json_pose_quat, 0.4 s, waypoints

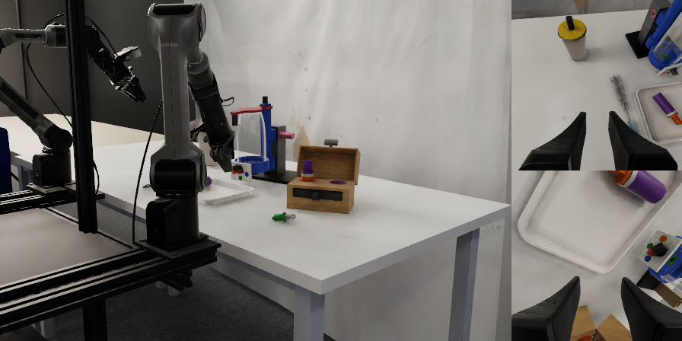R 291 -77 101, 45 15 -88, 64 64 43, 44. L 245 278 248, 67 -4 -74, -9 -100 -3, 25. Camera -523 -1103 349, 65 73 -20, 75 -66 0
{"right": {"position": [0.291, -0.077, 0.101], "rotation": [0.180, 0.391, 0.888, 0.161], "gripper": 0.044}, "left": {"position": [0.245, 0.278, 0.248], "rotation": [0.003, 0.933, -0.046, 0.358], "gripper": 0.025}}

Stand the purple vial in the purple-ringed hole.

{"right": {"position": [0.296, -0.066, 0.111], "rotation": [0.185, 0.384, 0.885, 0.186]}, "left": {"gripper": 0.026}}
